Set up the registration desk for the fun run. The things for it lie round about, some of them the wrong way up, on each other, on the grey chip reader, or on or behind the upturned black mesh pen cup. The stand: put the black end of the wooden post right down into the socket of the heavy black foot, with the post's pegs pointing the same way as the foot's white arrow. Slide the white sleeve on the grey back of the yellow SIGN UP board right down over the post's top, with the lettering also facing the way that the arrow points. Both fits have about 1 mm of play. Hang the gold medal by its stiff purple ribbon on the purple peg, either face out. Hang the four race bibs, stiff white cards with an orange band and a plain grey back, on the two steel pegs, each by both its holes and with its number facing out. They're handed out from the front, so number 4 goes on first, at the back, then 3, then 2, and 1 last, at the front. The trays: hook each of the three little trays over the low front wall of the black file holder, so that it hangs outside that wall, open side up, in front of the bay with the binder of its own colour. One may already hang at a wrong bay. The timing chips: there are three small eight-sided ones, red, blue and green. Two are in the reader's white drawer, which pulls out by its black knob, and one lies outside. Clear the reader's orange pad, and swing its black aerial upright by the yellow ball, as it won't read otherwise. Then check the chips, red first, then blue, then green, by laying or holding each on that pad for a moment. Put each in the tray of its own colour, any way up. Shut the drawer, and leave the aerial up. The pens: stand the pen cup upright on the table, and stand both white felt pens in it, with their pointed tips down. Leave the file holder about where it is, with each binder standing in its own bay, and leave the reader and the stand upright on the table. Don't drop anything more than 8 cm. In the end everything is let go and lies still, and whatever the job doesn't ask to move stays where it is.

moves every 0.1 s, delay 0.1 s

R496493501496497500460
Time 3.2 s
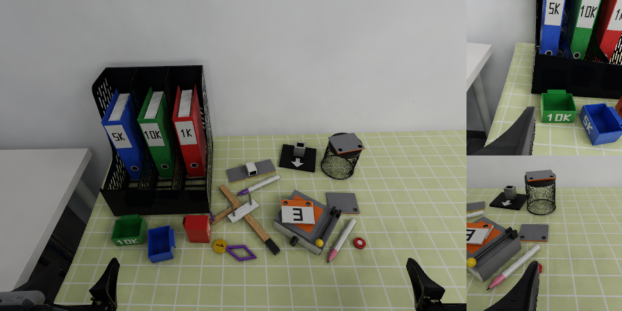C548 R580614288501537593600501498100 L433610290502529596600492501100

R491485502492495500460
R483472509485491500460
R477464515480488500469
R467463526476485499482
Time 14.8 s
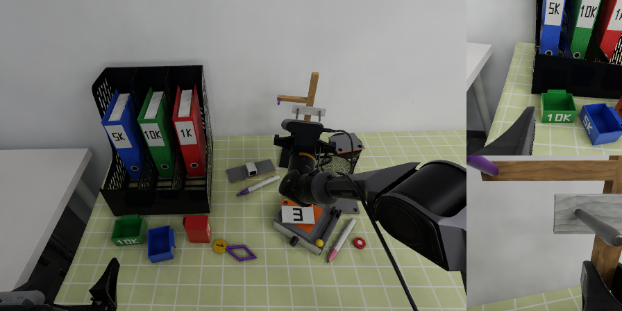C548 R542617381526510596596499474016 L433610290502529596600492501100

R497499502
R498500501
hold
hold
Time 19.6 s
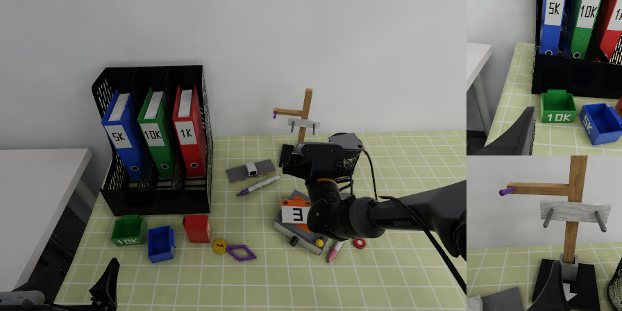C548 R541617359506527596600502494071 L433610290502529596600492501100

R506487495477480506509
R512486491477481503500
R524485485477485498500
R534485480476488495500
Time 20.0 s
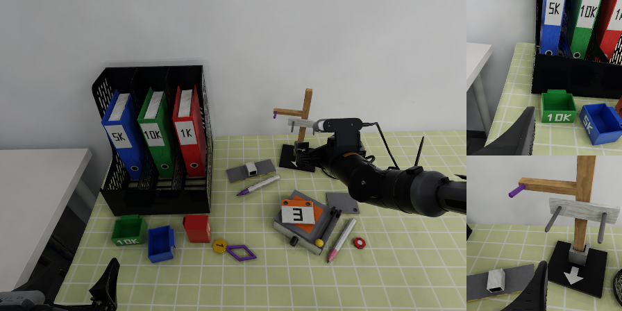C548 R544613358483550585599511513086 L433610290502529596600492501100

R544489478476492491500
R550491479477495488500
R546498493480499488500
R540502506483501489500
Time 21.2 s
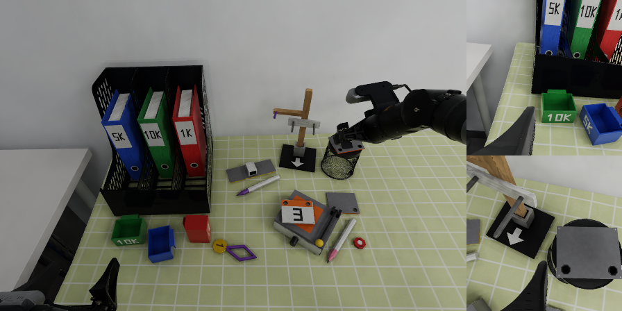C548 R566613362490582557598499519086 L433610290502529596600492501100

R504501498
R504501499
R503501499
R503501499
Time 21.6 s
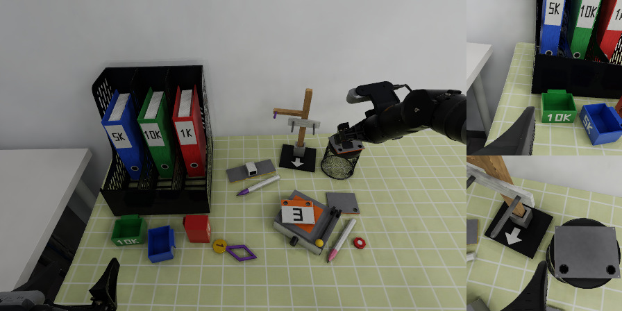C548 R567613362490582557598499518086 L433610290502529596600492501100

R502501499
hold
hold
hold
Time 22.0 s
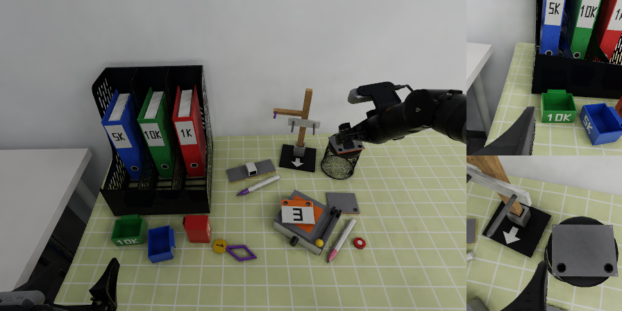C548 R567613361491582556598499518086 L433610290502529596600492501100

hold
R498504502
R496508505
R495515511
R494519516501500501500
R493518518
R493515517
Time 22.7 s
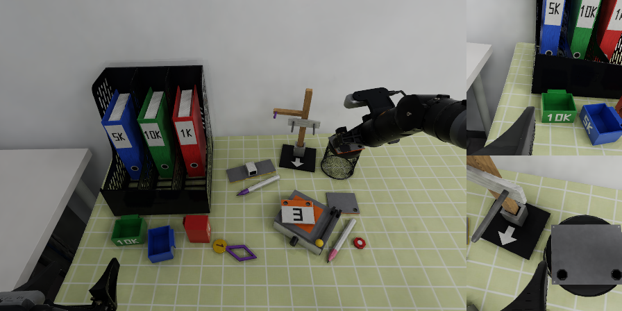C548 R568619364492584554599499517086 L433610290502529596600492501100

R493510513
R493505511
R494501507
R494499505
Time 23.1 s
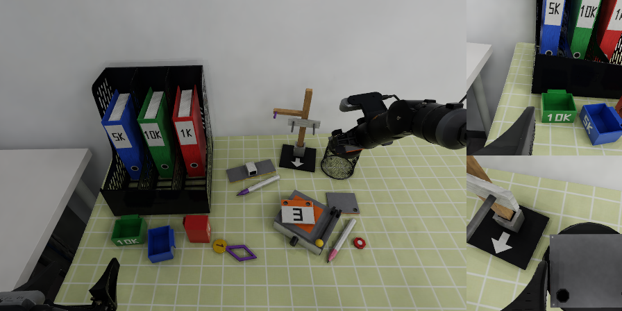C548 R568623367492583555599499516086 L433610290502529596600492501100

R494499503
R494499503
R494499503
R494499502
R496499502
R497499501
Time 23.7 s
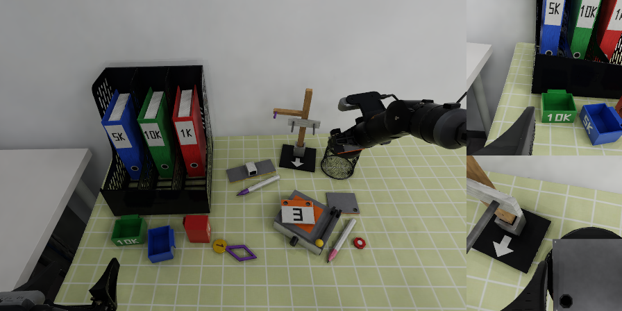C548 R567623368491583556599499517086 L433610290502529596600492501100

hold
hold
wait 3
R501500500500500500495
R500500500500500500495
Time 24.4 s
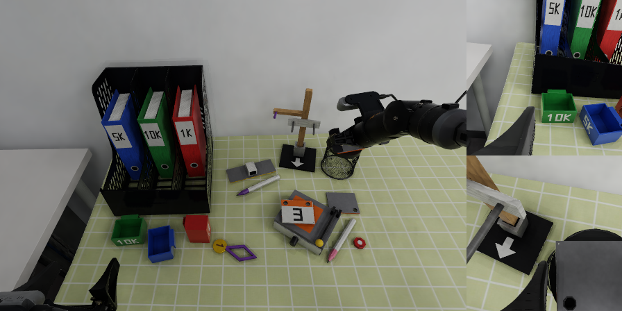C548 R566623368491582556599500517085 L433610290502529596600492501100

R500500500500500500491
R500500500500500500491
R501500500500500500491
R501500500500500500491
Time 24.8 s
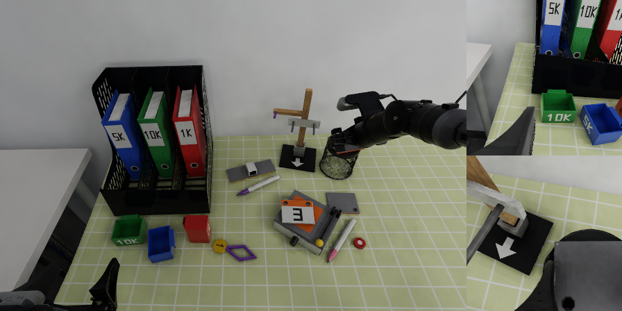C548 R566623368491582556599500517073 L433610290502529596600492501100

R500500500500500500491
R500500500500500500495
R500500500500500500495
R500500500500500500495
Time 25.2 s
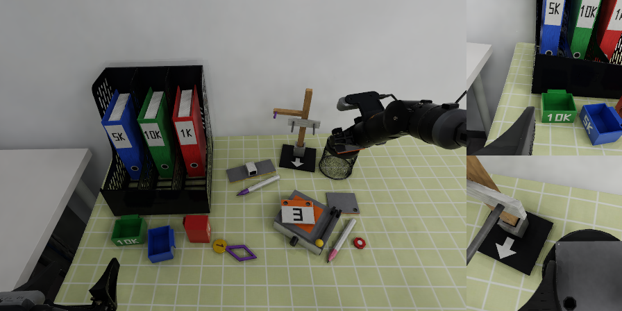C548 R566623368491582556599500517072 L433610290502529596600492501100

R500500500500500500505
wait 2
R500488500 L500487505503500500475
R501476500 L499475510506500500475
R494465491498502505500 L506452520513503498487
